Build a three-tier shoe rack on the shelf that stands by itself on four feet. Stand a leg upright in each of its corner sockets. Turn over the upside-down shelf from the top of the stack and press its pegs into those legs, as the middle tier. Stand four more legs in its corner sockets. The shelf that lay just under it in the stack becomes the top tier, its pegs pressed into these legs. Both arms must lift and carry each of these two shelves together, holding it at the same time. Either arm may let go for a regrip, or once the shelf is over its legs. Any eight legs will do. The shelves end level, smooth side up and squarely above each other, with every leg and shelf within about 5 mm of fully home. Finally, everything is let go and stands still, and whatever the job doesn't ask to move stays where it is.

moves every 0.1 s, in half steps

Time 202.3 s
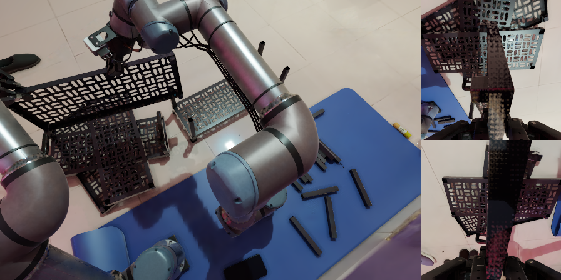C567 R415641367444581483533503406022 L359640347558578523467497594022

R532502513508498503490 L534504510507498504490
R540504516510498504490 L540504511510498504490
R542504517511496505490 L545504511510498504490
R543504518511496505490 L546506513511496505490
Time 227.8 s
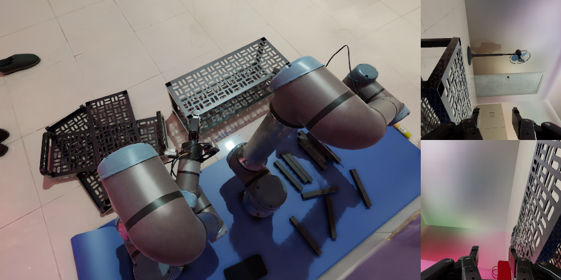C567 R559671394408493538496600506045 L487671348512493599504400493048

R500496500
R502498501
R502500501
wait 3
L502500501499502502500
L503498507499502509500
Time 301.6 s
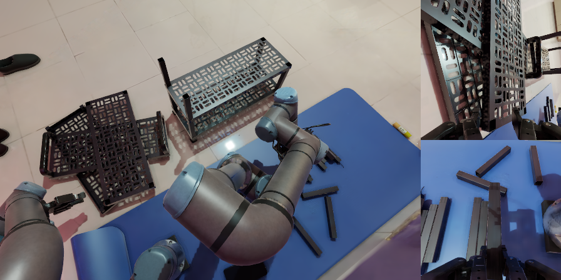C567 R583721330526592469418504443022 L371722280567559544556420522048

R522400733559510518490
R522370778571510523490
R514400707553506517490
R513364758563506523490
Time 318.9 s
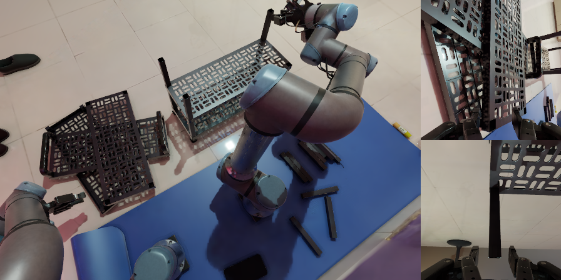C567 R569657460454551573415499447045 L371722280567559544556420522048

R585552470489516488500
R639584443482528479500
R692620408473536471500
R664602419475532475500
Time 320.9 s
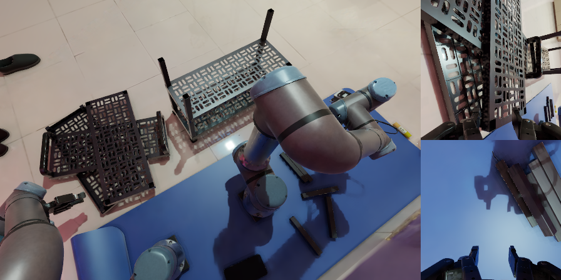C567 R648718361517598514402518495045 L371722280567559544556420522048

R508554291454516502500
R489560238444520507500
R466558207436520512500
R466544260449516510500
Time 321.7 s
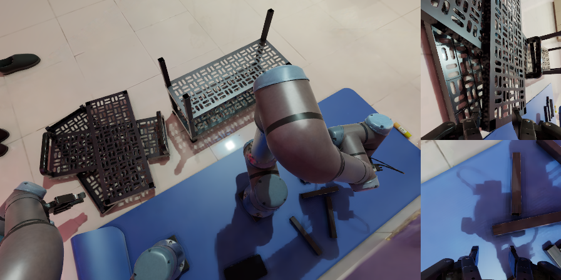C567 R640730300507594466400508503045 L371722280567559544556420522048

R413510315455512523500
R430504367467508519500
R453502414478506512500
R471500451489502507500
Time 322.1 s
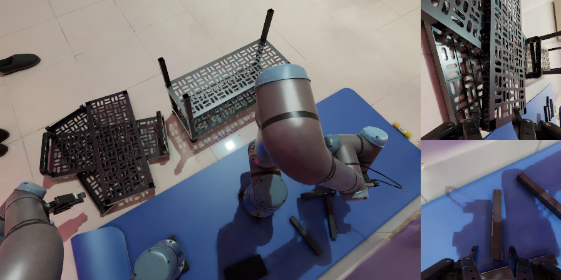C567 R632731283498588452400501506045 L371722280567559544556420522048

R485500474493502503500
R493500489
R499500494
hold
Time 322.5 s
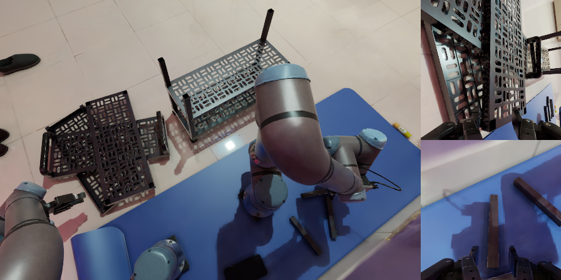C567 R630731280497587450400500507045 L371722280567559544556420522048

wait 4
R501508498
R504530486
R504558472502498501500
R500584458
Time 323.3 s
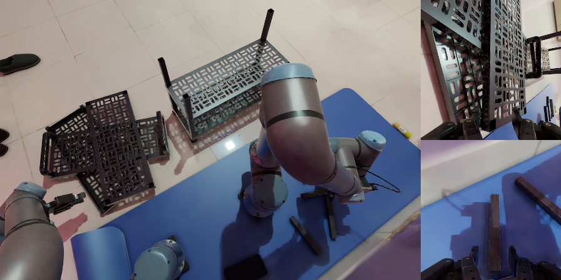C567 R630733279497586450400500507045 L371722280567559544556420522048

R494598449
R487596449
R486578458
R488554471
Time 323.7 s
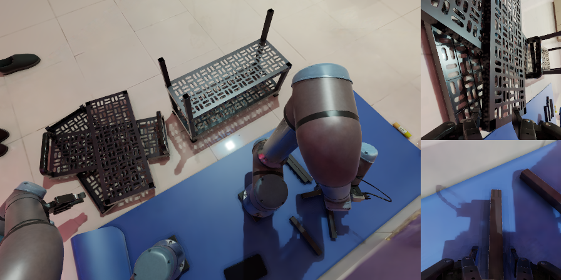C567 R630745272497587450400500506045 L371722280567559544556420522048

R492532483
R494516491
R496508495
R498504499
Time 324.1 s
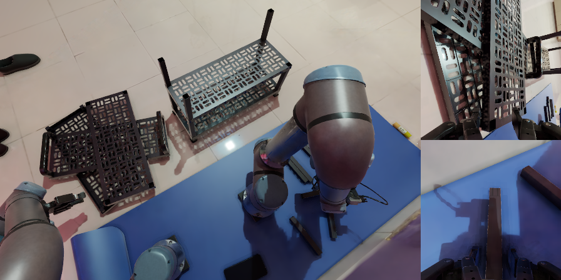C567 R629748271497587450400500506045 L371722280567559544556420522048

hold
hold
hold
R500500500500498500460
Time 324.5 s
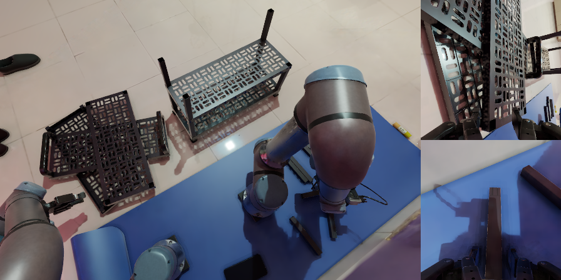C567 R629748271497587450400500506045 L371722280567559544556420522048

R500500500500498500460
R500500500500498500460
hold
R500500500500500500463
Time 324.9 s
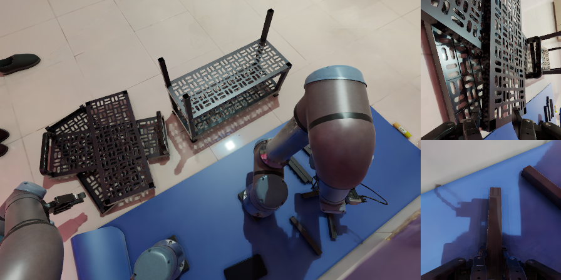C567 R629748271497587450400500505022 L371722280567559544556420522048

R500498500500500500478
R500498500500500500478
R500498500500500500478
hold
hold
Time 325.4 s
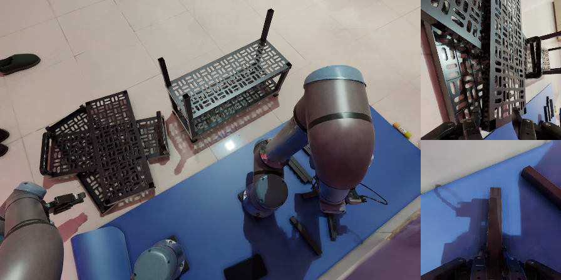C567 R629748271497587450400500505022 L371722280567559544556420522048

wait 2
R500488500
R500476500
R500466500
R500458500
R500454500
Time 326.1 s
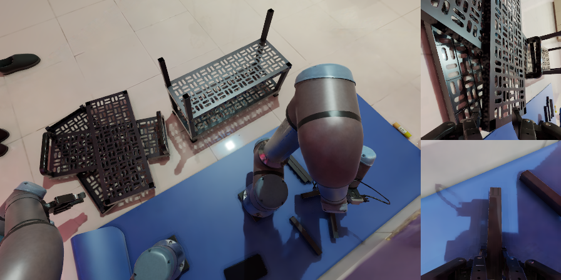C567 R629745271497587450400500505022 L371722280567559544556420522048

R500452500
R500452500
R500456500
R500456500
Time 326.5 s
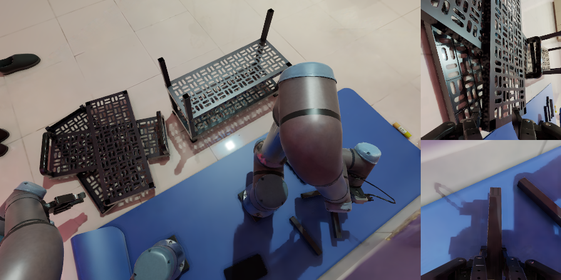C567 R629739271497587450400500505022 L371722280567559544556420522048

R500456500
R500454500
R500452500
R500452500
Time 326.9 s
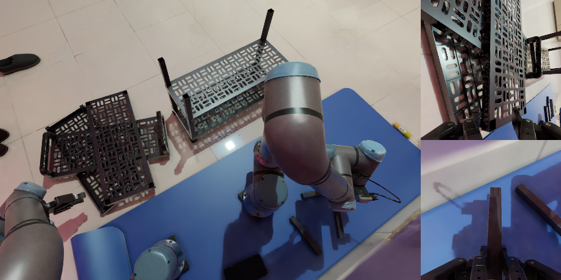C567 R628733271497587450400500505022 L371722280567559544556420522048

R500450500
R500450500
R500456500
R500468500
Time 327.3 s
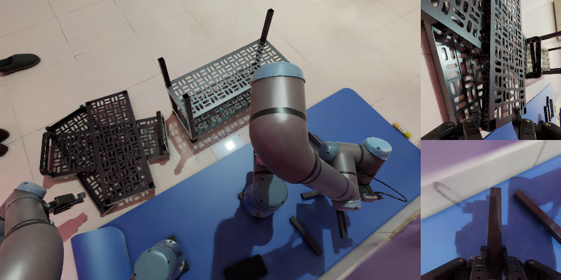C567 R628728271497587450400500505022 L371722280567559544556420522048

R500480500
R500490500
R500496500
hold
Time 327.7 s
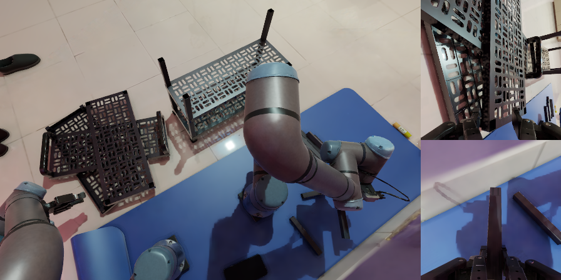C567 R628726271497587450400500505022 L371722280567559544556420522048

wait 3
R506502506
R515502526508498498490
R529504556517494496490
R547502595528490494490
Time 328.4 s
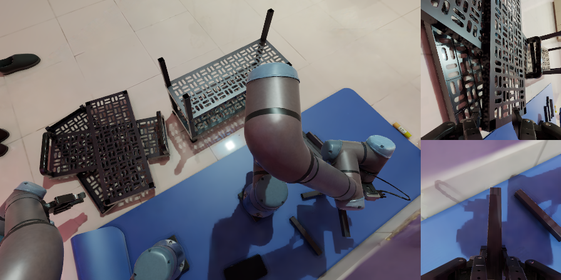C567 R630726273498588453400500504022 L371722280567559544556420522048

R559500639540484492490
R570492686550480491490
R571482729561476493490
R567468771570474494490
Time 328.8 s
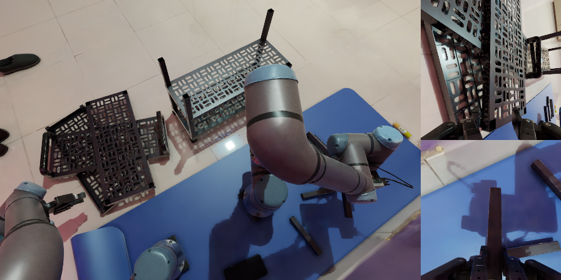C567 R637726290504595468400503498022 L371722280567559544556420522048

R546470720556478497490
R534454748562476499490
R516436772566474504490
R507446722554478503490
